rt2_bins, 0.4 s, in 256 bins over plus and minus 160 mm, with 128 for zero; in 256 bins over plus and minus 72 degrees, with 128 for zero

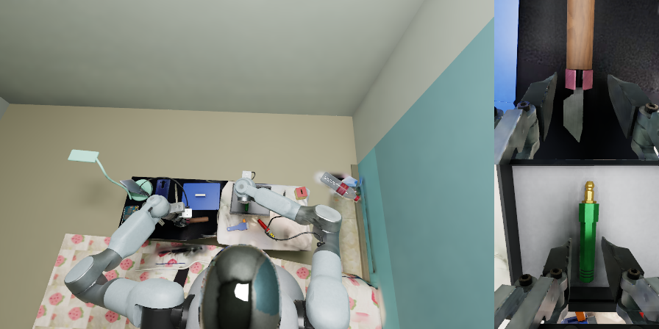R 494 22 72, 19 -1 -98, -4 -100 0, 25. L 362 335 35, 3 -21 -98, -99 -15 0, 43. Camera 73 -12 1376, 43 3 -90, 5 -100 -1

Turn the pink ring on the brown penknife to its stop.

0 128 128 133 128 128 128 186 128 126 115 128 128 128 135
